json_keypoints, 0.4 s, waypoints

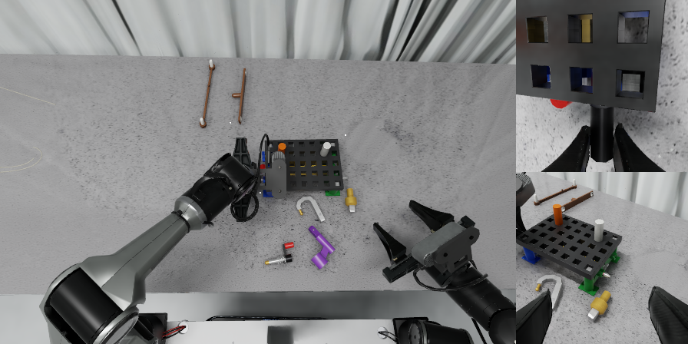R 207 -195 160, 81 45 -38, 52 -84 10, 69. L 321 76 37, 34 -16 -93, -94 -4 -34, 16. Camera 61 52 740, 37 0 -93, 2 -100 0
{"right": {"points": [110.2, -249.8, 205.9, 183.7, -157.7, 155.9, 230.3, -232.7, 165.1]}, "left": {"points": [280.3, 94.3, 148.5, 303.9, 75.1, 31.0, 338.1, 76.3, 43.3]}}

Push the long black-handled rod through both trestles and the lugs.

{"right": {"points": [110.1, -249.7, 205.7, 183.7, -157.6, 155.9, 230.3, -233.0, 165.2]}, "left": {"points": [278.7, 87.8, 148.9, 311.4, 68.6, 34.6, 330.1, 69.2, 41.6]}}
